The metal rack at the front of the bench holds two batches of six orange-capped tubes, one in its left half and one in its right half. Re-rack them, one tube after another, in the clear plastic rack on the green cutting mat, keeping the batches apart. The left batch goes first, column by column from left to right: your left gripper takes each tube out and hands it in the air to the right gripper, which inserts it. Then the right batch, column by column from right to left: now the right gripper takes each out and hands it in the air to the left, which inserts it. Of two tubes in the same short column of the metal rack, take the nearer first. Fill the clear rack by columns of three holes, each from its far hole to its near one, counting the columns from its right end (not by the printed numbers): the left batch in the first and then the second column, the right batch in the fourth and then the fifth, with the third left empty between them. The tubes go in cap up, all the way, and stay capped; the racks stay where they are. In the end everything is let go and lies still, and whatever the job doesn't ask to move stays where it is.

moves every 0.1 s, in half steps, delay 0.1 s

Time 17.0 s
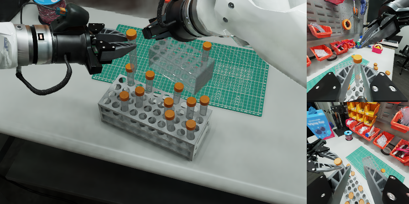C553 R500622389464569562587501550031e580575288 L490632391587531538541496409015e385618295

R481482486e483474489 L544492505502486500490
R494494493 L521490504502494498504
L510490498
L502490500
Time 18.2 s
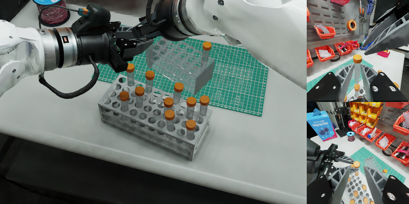C553 R497620387464569562586500550031e579572287 L496631391585531543546496411015e386619296

hold
L502500500500500500504
hold
hold
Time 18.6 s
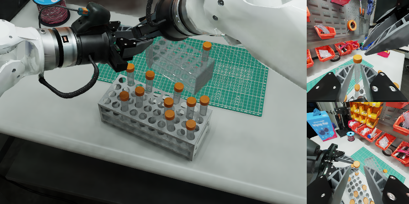C553 R497620387464569562586500550031e578572287 L496631392585531543546496411015e386619296

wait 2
R493506508
R489512515
R488520519
R489522517
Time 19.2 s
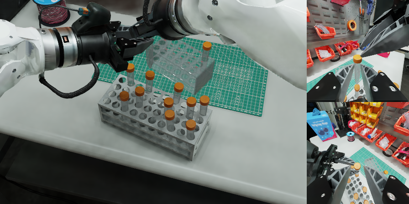C553 R496621389464569563587500550031e577572288 L496631391585531543546496411015e386619297

R492518512
R494512510
R497506507e488490501
R499504504e489488496
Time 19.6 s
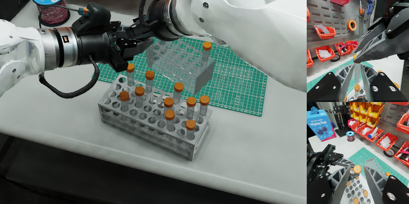C553 R494624392464569562586500550031e575573290 L496631391585531543546496411015e386619297

R503500503500498498482
R500500502500498500482
R500500502500500500490
R500500500500500500494 L500500500500500500490
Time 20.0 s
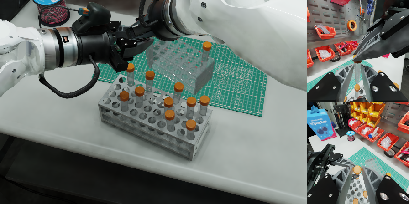C553 R494624392464570562586500551020e574572290 L496631392585531543546496411015e386619297

R500500500500500500494
R500500500500500500494 L500500500500500500504
R500500500500500500504
hold
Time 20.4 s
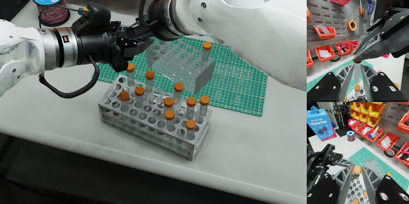C553 R494624392464570562586500551020e574572290 L496631392585531543546496411015e386619297

L500500500500500500490
hold
L500500500500500500514
L500500500500500500513
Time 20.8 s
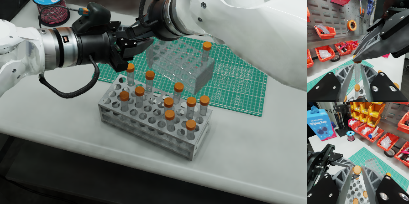C553 R494624392464570562586500551020e574572290 L496631392585531543546496411017e386619297

L500500500500500500510
hold
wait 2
R511500506 L493500497
R523500513 L489500494
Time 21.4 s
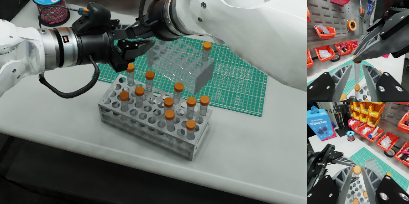C553 R495624392464570562586499551020e574572290 L496631391585531543546496411027e385619296

R542502526500512500500 L473502489
R554504531500524500500 L462504484
R556502533500532500500 L449520491500502502500
R554500533500536500500 L442536498501504504500
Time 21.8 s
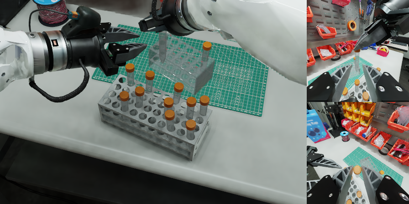C553 R503625397471570566591500541020e575572290 L491631389586530542545497411027e383617292

R552500532502536500500 L444558516499504504500
R552500532502536500500 L451566527499504504500
R552506532500536500500 L463574528499504504500
R552510532500536500500 L473576524501504504500
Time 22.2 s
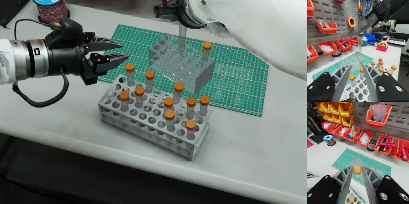C553 R514625403489569571599500516020e571572291 L482641391587532539541499409027e383618291

R547526529500536500500 L483578518501506504500
R542536526502536498500 L490580512498506502500
R531552520500530498500 L495568507
R522560516500524500500e489544533 L499558504498502502500
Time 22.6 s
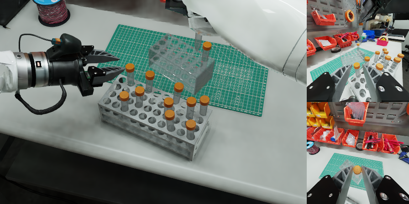C553 R524631409509568572599500487020e566574295 L479657394588533535537500407027e385622294

R512554510498512500500e504544526 L498540502
R498546502 L498528500
R502520502 L498514500
R502508500 L498508500
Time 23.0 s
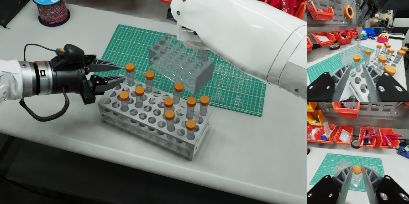C553 R525638411513569571598500482020e565580299 L480662394588534534536500407027e386623295

L497504503
L497504503
L496504501
hold
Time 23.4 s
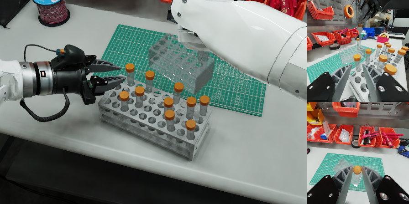C553 R525639411513569571598500482020e566580299 L480662394588534534536500407027e386624296

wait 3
R500508502 L502504502
R502514502502500502500 L507506503
R502530500 L513508503
R502540498 L515510503
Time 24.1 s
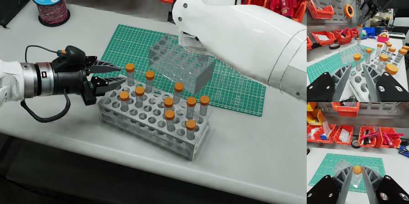C553 R526641411513568572598501482020e566581299 L480663395588534534536500407027e386624296

R500554498 L517510504
R500560498 L518508506
R499562496 L518506506
R499556496500500498500e507536513 L518504506
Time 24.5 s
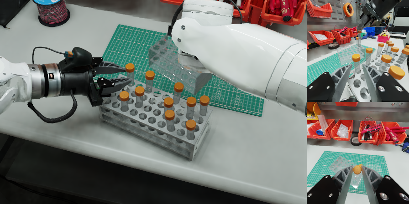C553 R526652411513568572598501482020e567585301 L484665396588534534536500407027e387625298

R500542498e506530509 L516502507
R497532497 L513500505
R498514500 L507500505
R498510500 L503498503
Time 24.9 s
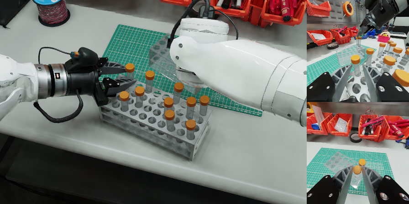C553 R526658411513568572598500482020e568589302 L486666396588534534536500407027e388626299

R498504500500500500514 L500498502500498500482
R498500500500500500507 L502496502500498500482
L502496500500500500490
L502498500500500500494
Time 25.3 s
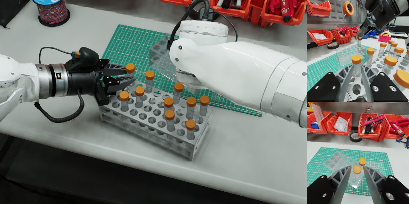C553 R526659411513568572598500482027e568590302 L486666396587534535537500407016e388626299

L500498502500500500494
L500498502500500500494
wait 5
R499488496500500500505 L500492498508500498490
R499474494500500500505 L498482498518500496490
R491446488500486500500 L497478497512500497490
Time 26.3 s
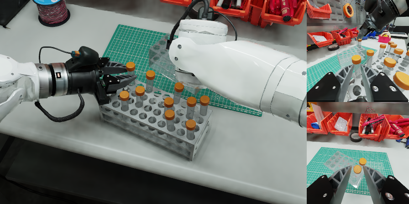C553 R525657410513568572598500482031e569588301 L486663397588531537537506407016e388626299

R484426483500472500500 L499474496
R475416481502466500500 L500458500
R467420479502464500500 L500446502
R456428475500462500500e531484475 L500428502
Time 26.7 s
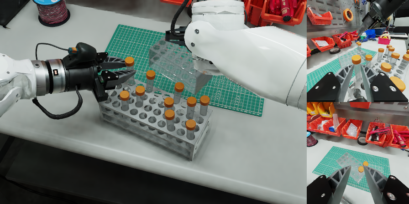C553 R521645406499569573600500502031e574583297 L486658397588531537537506407016e387624297

R454430475500464502500e524490480 L500414500
R447434475498464502500 L509394504502494500490
R448432477500464500500 L520386508502488500490
R450430478500464500500 L554408511504490499490
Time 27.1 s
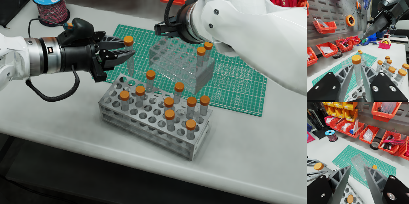C553 R510632401479570569596500529031e577579293 L487642398586531540540505409016e387621298

R452432478500466502500 L577440516504490499490
R466448485500476502500 L572474509
R477464491500484500500 L548488504502498500490
R489482496500492500500 L520498506
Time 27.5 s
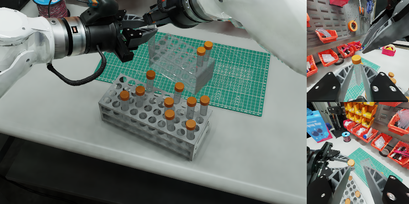C553 R501620397465570562587500550031e577577292 L499632401583530546546506412016e390622303

R496492499e497490495 L510498498
Re499490494
hold
hold
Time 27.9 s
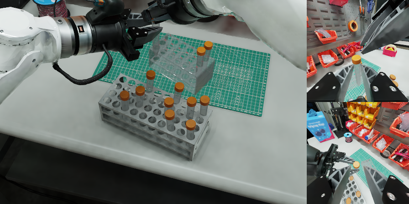C553 R501619397464570562586500550031e576575291 L500631401583530546546507412016e391622304

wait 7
R495506505
R490512510
R489518515
R490520519
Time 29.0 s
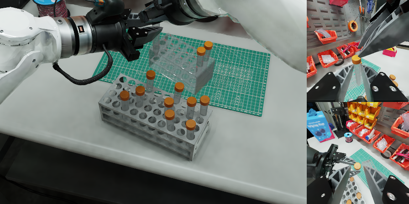C553 R499620398463570562586500551031e575575292 L500631401583530546546507412016e391622304

R493518516e482490504
R496514511e484486499
R504504507
R503502505
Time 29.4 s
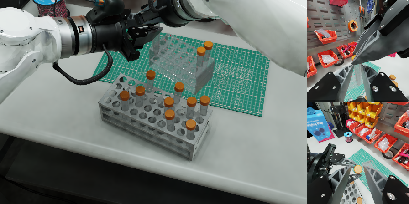C553 R498624400463570561586500551031e572575293 L500631401583530546546507412016e391622304

R500500502500500500482
R500500502500500500482
R502500502500500500490
R502500500500500500494
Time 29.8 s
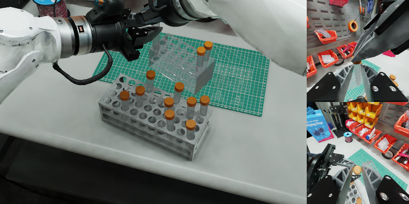C553 R498624400463570562586500551020e572575293 L500631401583530546546507412016e391622304

R502500500500500500494
R500500500500500500494
R500500500500500500504
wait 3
L500500500500500500514
L500500500500500500512
L500500500500500500509
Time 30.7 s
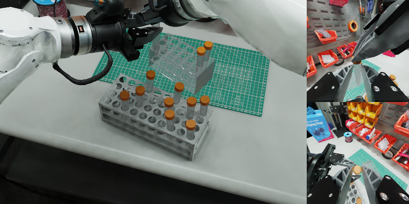C553 R498624400463570562586500551020e572575293 L500631401583530546546507412026e391622304

hold
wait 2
R515500503 L491500498
R528500506 L484500493
R539502508500512500500 L465504481
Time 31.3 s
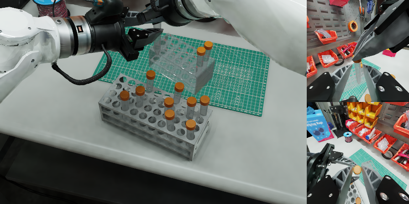C553 R499624401463570562586500551020e572575293 L499631400583530546546507412026e390621303

R545504511500522500500 L452510469498500500500
R541502508500530500500 L443524453496500501500
R541502509500536500500e490480490 L442534441494500501500
R538506506502536498500e484480493 L445548434494500501500
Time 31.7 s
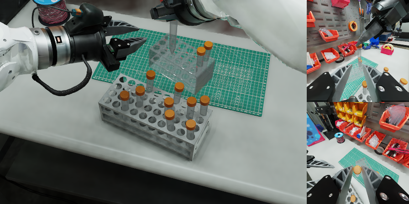C553 R509624403476570568595502532020e573574292 L489633392584530546546505412026e383617292

R539508508501536496500 L451554433494500501500
R534516507500536498500 L455562432493500504500
R532520507500536500500 L455562432493500504500
R528526506500536500500 L466574446492500502500
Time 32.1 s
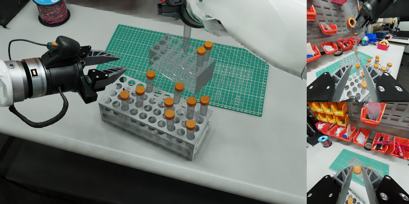C553 R516626404493570571600501509020e570572292 L480641381584531545546504411026e378611280

R524532505500536498500 L475588460492500502500
R517542504500528498500e482532531 L489588478494500501500
R513548505500520498500e492542530 L496580491
R503548503498510502500 L502556498
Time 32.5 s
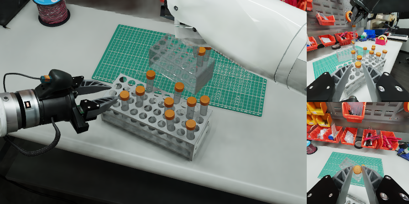C553 R522634406512569571599500484020e566575296 L476657374584533544546502411026e377609275

R499540504 L502540500
R500522502 L500518500
R500512498 L498510500
L498506500
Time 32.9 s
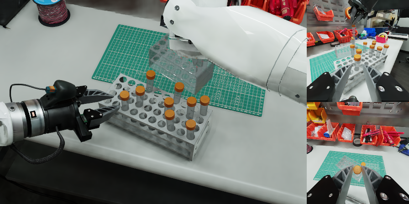C553 R522639406512569571599500483020e566578298 L477662374584533544546501411026e377610276

L498504500
L500504500
L500504500
L500504500
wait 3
R500506502 L502504502
R502514502500500502500 L505508503
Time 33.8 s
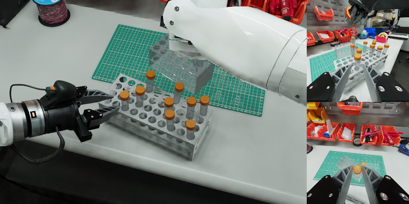C553 R522639406512569571599500483020e566579298 L477662374583534544546501411026e377610277

R502530502 L511510506
R502542500 L514512509
R500556498e509534514 L516510509
R500562498e510540516 L516510509
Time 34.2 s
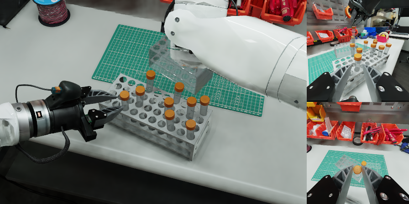C553 R522646407512569572599500483020e567582299 L479665376583534544546501411026e378612279

R497564495 L518508508
R497556495500500500500 L518506508
R499542496 L516504507
R499534496 L512502508
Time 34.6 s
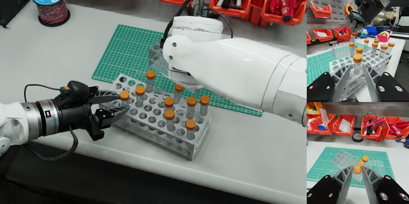C553 R522655406512569572598501483020e568587301 L482666377583534544546500411026e379615282

R500518500 L507498505
R500512498 L503496503
R498504500500500500514 L500494502500500500482
R498504500500500498507 L500494502500500500482
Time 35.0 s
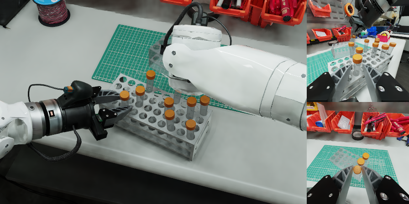C553 R522658406512569572598501483022e568588302 L483667378583534544546500411023e379615283

R500502500 L502494502500500500490
L502494502500500500494
L502496502500500500494
L502498500500500500494
